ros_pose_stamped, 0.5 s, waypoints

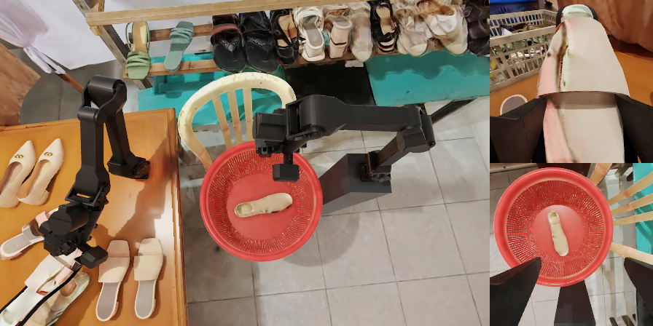R 1 -59 210, 1 21 -98, 100 -1 1, 86. L -299 519 143, -80 48 -36, 52 85 0, 63. Camera -229 16 921, 27 2 -96, 1 -100 -1
right_pose: {position: {x: 0.0014, y: -0.0592, z: 0.2096}, orientation: {x: -0.705, y: -0.702, z: -0.078, w: 0.069}}
right_gripper: {position: 0.0860}
left_pose: {position: {x: -0.2988, y: 0.5187, z: 0.1434}, orientation: {x: -0.223, y: -0.795, z: -0.151, w: 0.544}}
left_gripper: {position: 0.0627}

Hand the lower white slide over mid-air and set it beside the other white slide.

right_pose: {position: {x: 0.0015, y: -0.0592, z: 0.2096}, orientation: {x: -0.705, y: -0.701, z: -0.078, w: 0.069}}
left_pose: {position: {x: -0.2701, y: 0.5716, z: 0.0611}, orientation: {x: -0.307, y: -0.817, z: -0.176, w: 0.456}}
left_gripper: {position: 0.0225}
